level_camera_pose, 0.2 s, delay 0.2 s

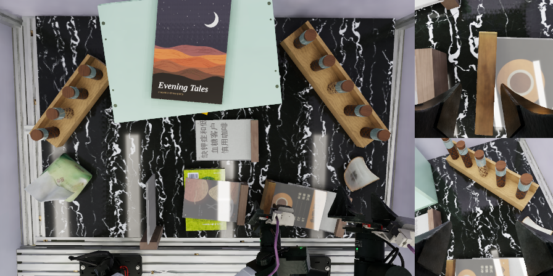R 360 727 -202, 15 36 92, 97 14 -22, 87. L 185 959 -303, 10 66 75, 99 4 -16, 53. Camera 1006, 1 100 -10, 100 -1 0
R590682199515536592597514478087 L546740174510566575599504484053

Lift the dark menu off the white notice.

L548740176513567574598502482034
